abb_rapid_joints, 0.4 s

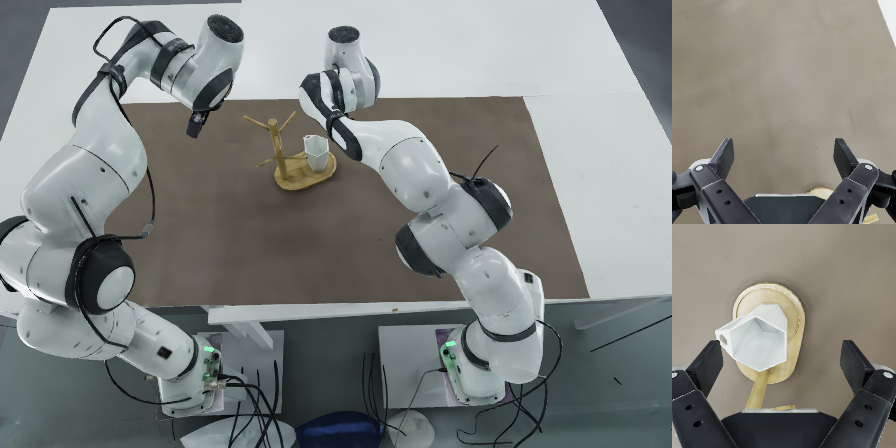R joints 71 33 -54 -80 28 106 76, 595 -36 205, 8 5 -100, -84 -53 -9, 88. L joints -35 -7 4 -104 27 94 -103, 519 321 330, 14 43 -89, 96 -26 2, 88. Camera -183 -6 1118, 45 -2 -89, -3 -100 0
T_ROB_R: MoveAbsJ [71.0,33.4,-54.3,-80.4,28.4,106.3,75.9], vmax, fine, tool0;
T_ROB_R: g_MoveTo 88.2;
T_ROB_L: MoveAbsJ [-34.8,-7.2,3.9,-104.3,27.5,94.5,-103.1], vmax, fine, tool0;
T_ROB_L: g_MoveTo 88.2;

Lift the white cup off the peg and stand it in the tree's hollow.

T_ROB_R: MoveAbsJ [71.2,32.5,-54.2,-81.2,28.1,106.5,76.6], vmax, fine, tool0;
